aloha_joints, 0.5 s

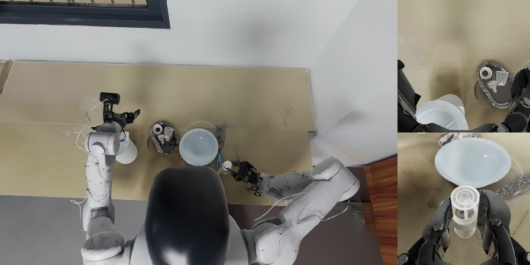R joints 24 -38 -93 -112 -17 9 -60, 319 -198 126, 56 79 -25, 82 -57 0, 32. L joints 55 -68 -84 -112 65 8 -79, 559 253 322, 81 -11 -58, -14 -99 -2, 120. Camera 79 -35 1273, 34 -2 -94, -8 -100 0
[0.962, -1.190, -1.460, -1.960, 1.135, 0.136, -1.386, 1.00, 0.426, -0.657, -1.618, -1.947, -0.292, 0.161, -1.049, 0.27]

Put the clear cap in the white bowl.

[0.962, -1.190, -1.460, -1.960, 1.135, 0.136, -1.386, 1.00, 0.374, -0.633, -1.569, -1.920, -0.310, 0.153, -1.033, 0.43]
